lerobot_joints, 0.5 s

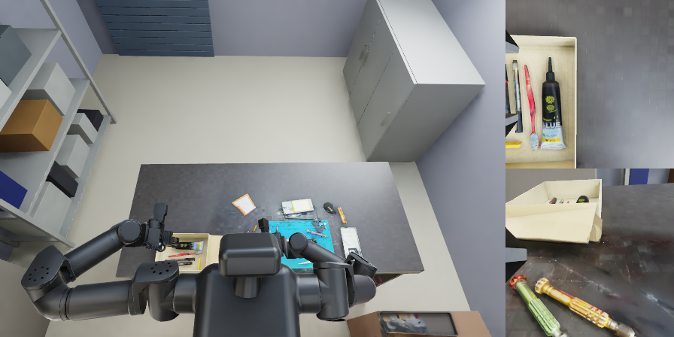R joints -17 -40 58 -107 -115 34 -21, 238 50 47, 0 82 -57, 0 -57 -82, 0. L joints -52 100 -74 -136 130 40 49, 253 338 150, 17 -2 -99, -1 -100 1, 59. Camera -127 -1 1329, 54 -1 -84, 0 -100 2
{"right_j1.pos": -17.4, "right_j2.pos": -40.4, "right_j3.pos": 57.9, "right_j4.pos": -106.6, "right_j5.pos": -114.9, "right_j6.pos": 34.2, "right_j7.pos": -21.1, "right_grip.pos": 0, "left_j1.pos": -51.7, "left_j2.pos": 99.7, "left_j3.pos": -73.5, "left_j4.pos": -135.6, "left_j5.pos": 129.6, "left_j6.pos": 39.5, "left_j7.pos": 49.5, "left_grip.pos": 56}

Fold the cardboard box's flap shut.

{"right_j1.pos": -17.4, "right_j2.pos": -40.3, "right_j3.pos": 57.9, "right_j4.pos": -106.7, "right_j5.pos": -115.0, "right_j6.pos": 34.2, "right_j7.pos": -20.8, "right_grip.pos": 0, "left_j1.pos": -50.9, "left_j2.pos": 107.3, "left_j3.pos": -68.1, "left_j4.pos": -131.0, "left_j5.pos": 122.4, "left_j6.pos": 43.4, "left_j7.pos": 35.8, "left_grip.pos": 56}
